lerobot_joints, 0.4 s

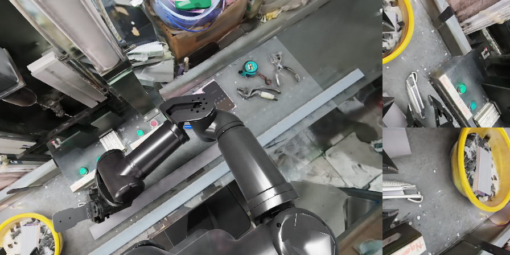R joints 117 -170 -88 -110 -87 43 -35, 273 222 71, 19 65 -73, 96 -27 0, 47. L joints 73 58 92 -149 85 74 -17, 265 355 212, 45 -29 -85, -55 -83 0, 83. Camera 199 -150 759, 16 -11 -98, -55 -83 0
{"right_j1.pos": 116.6, "right_j2.pos": -170.0, "right_j3.pos": -87.6, "right_j4.pos": -109.7, "right_j5.pos": -87.5, "right_j6.pos": 43.3, "right_j7.pos": -34.7, "right_grip.pos": 44, "left_j1.pos": 73.5, "left_j2.pos": 58.1, "left_j3.pos": 92.2, "left_j4.pos": -149.0, "left_j5.pos": 84.6, "left_j6.pos": 73.7, "left_j7.pos": -16.9, "left_grip.pos": 77}

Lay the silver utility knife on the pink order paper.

{"right_j1.pos": 116.7, "right_j2.pos": -171.8, "right_j3.pos": -87.4, "right_j4.pos": -107.7, "right_j5.pos": -87.5, "right_j6.pos": 43.4, "right_j7.pos": -34.9, "right_grip.pos": 45, "left_j1.pos": 73.5, "left_j2.pos": 58.1, "left_j3.pos": 92.2, "left_j4.pos": -149.0, "left_j5.pos": 84.6, "left_j6.pos": 73.7, "left_j7.pos": -16.9, "left_grip.pos": 77}
